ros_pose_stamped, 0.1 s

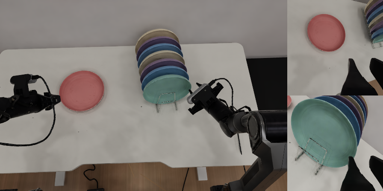R 376 -236 172, 80 32 -51, 54 -75 37, 31. L 315 262 261, 47 -39 -79, -12 -92 38, 31. Camera -9 -33 994, 41 -1 -91, -4 -100 -1
right_pose: {position: {x: 0.3757, y: -0.2358, z: 0.1722}, orientation: {x: 0.795, y: 0.353, z: 0.493, w: 0.016}}
right_gripper: {position: 0.0307}
left_pose: {position: {x: 0.3145, y: 0.2624, z: 0.2612}, orientation: {x: 0.947, y: -0.009, z: 0.249, w: 0.202}}
left_gripper: {position: 0.0308}

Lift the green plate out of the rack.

right_pose: {position: {x: 0.3788, y: -0.2359, z: 0.1739}, orientation: {x: 0.791, y: 0.354, z: 0.499, w: 0.016}}
right_gripper: {position: 0.0297}
left_pose: {position: {x: 0.3148, y: 0.2622, z: 0.2612}, orientation: {x: 0.947, y: -0.008, z: 0.249, w: 0.202}}
left_gripper: {position: 0.0299}
